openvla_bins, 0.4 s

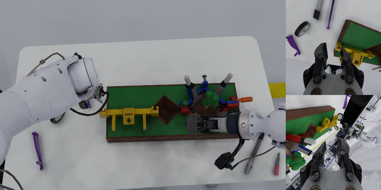R 144 85 831, -83 7 55, -55 -5 -83, 30. L -170 12 940, -3 22 98, 94 -33 10, 39. Camera 1019, 0 -39 -92

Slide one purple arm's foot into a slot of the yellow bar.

128 128 128 128 128 128 71 112 106 154 132 139 163 92
